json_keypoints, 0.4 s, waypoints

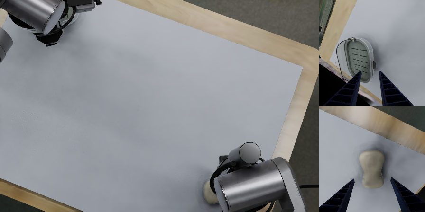R 229 -94 42, 0 0 -100, -92 -40 0, 77. L 441 398 82, 21 8 -97, -78 -59 -22, 39. Camera 160 29 1125, 18 7 -98, 36 -93 0
{"right": {"points": [228.3, -93.4, 162.0, 273.3, -74.3, 42.1, 184.4, -113.2, 41.9]}, "left": {"points": [415.2, 387.9, 198.5, 417.7, 380.6, 75.2, 463.5, 415.5, 88.2]}}

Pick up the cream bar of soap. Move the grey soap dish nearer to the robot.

{"right": {"points": [227.6, -92.7, 139.8, 271.9, -74.1, 19.8, 183.9, -112.8, 19.8]}, "left": {"points": [420.9, 387.4, 175.4, 425.6, 383.0, 52.7, 466.7, 414.8, 64.6]}}
